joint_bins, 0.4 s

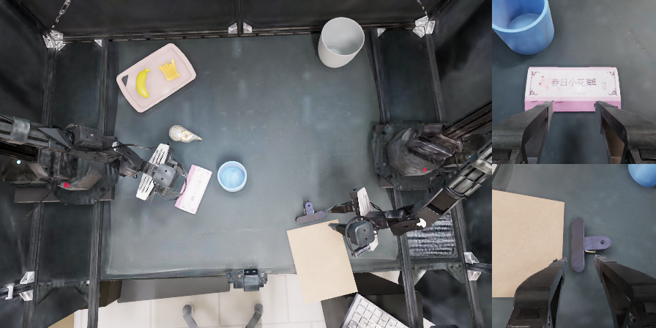R joints 62 -6 61 -79 41 109, -171 -218 64, 3 73 -68, 94 21 26, 29. L joints 0 -11 69 75 -14 -55, -59 187 40, -25 -56 -79, -92 40 1, 46. Camera -175 12 897, 19 -1 -98, -4 -100 0

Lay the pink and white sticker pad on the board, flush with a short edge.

99 151 84 155 125 39 119 128 128 128 128 128 128 193
